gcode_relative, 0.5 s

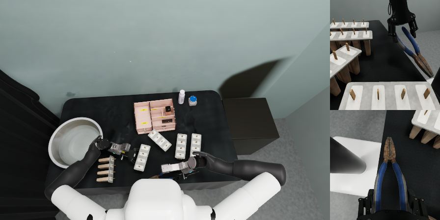R 217 -55 102, -9 52 -85, 99 16 -1, 65. L 329 133 61, -21 -81 -54, -97 25 0, 72. Camera 54 -21 1227, 47 -1 -88, -2 -100 0

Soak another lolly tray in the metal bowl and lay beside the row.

T1 G91 G1 X0.0 Y0.0 Z0.0 A0.0 B0.0 C0.0 S54.2
T2 G91 G1 X0.1 Y-0.4 Z-0.2 A0.0 B-0.2 C-0.3 S20.7
